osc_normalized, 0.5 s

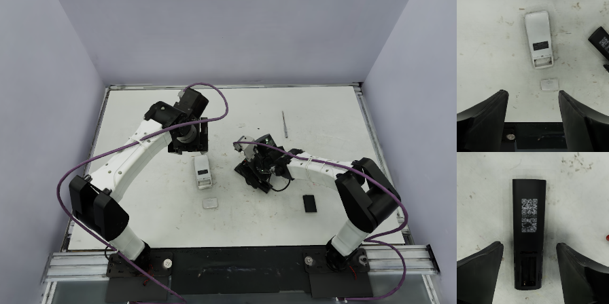R 296 -69 38, 39 44 -81, 76 -65 1, 64. L 299 138 206, 42 -1 -91, -1 -100 1, 65. Camera -170 19 950, 52 0 -85, -2 -100 -2

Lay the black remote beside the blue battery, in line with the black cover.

[0.001, 0.003, -0.060, 0.000, 0.000, 0.000, -0.41, 0.000, 0.000, 0.000, 0.000, 0.000, 0.000, -0.43]
